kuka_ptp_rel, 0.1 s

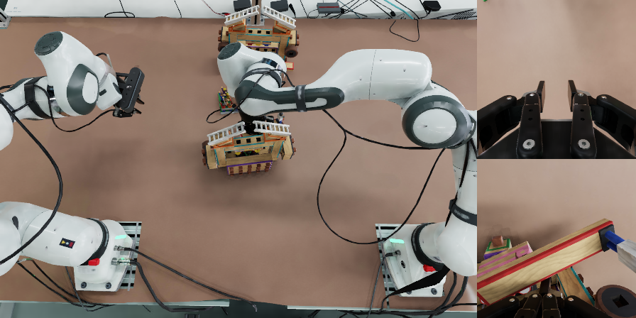R joints 22 57 49 -73 -33 91 70, 357 -9 109, -27 -28 -92, 5 -96 28, 0. L joints -14 -18 3 -153 -17 143 105, 418 399 209, 10 -21 -97, -96 25 -16, 31. Camera -49 58 1044, 33 1 -95, 1 -100 -1

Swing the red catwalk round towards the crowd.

R: PTP_REL {A1 -0.40, A2 -0.19, A3 0.14, A4 -0.49, A5 -0.08, A6 0.49, A7 -0.08}
R: GRIP(0.1)
L: GRIP(31.0)
